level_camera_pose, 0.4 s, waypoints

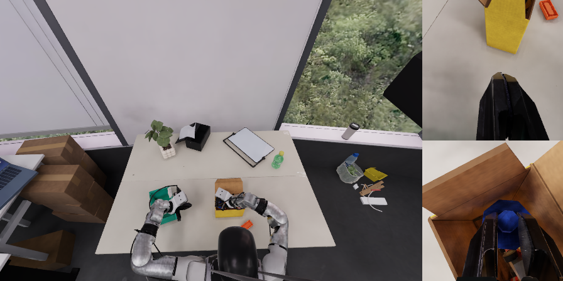R 41 947 366, -53 81 24, 44 1 90, 17. L -113 870 324, 69 67 27, 39 -2 -92, 0. Camera 1039, -1 76 65, 100 1 0
R510737342447581524544501590017 L472717331569567527539498408000

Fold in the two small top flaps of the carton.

R511737342448582524544501590032
